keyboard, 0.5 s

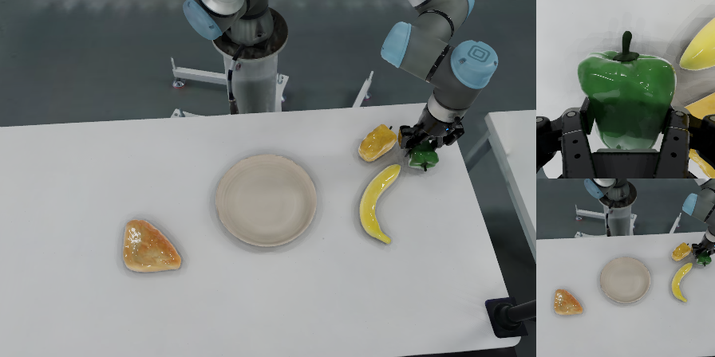R 368 835 507, 0 100 0, -100 0 -8, 56. Camera 865, 1 89 46, 100 -1 0

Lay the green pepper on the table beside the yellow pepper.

> a1 f1 z31
